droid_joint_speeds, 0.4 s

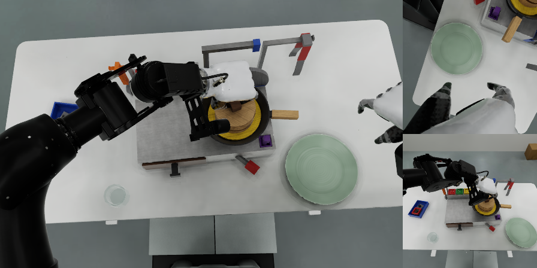R joints 73 -89 10 110 -94 21 14, 350 -332 211, 3 17 -98, 93 36 9, 57, tips 0 113 196, 3 185 209, -15 120 160, -37 126 155, -58 132 150. L joints -103 6 21 -59 86 -5 -25, 429 -70 169, -2 -8 -100, 23 -97 7, 21, tips 6 107 200, 7 163 213, 18 115 159, 40 119 155, 62 123 151. Camera 146 -8 861, 30 2 -95, -5 -100 -4

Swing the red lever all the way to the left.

[0.00, 0.00, 0.00, 0.00, 0.00, 0.00, 0.00, 0.35, 0.000, 0.000, 0.000, 0.000, 0.000, 0.000, 0.000, 0.000, 0.000, 0.000, 0.000, 0.000, 0.000, 0.000, 0.000, 0.00, 0.01, 0.00, -0.02, 0.00, 0.01, 0.02, 0.58, -0.001, -0.013, 0.000, -0.001, 0.020, 0.000, 0.000, 0.000, 0.000, 0.000, 0.000, 0.000, 0.000, 0.000, 0.000]
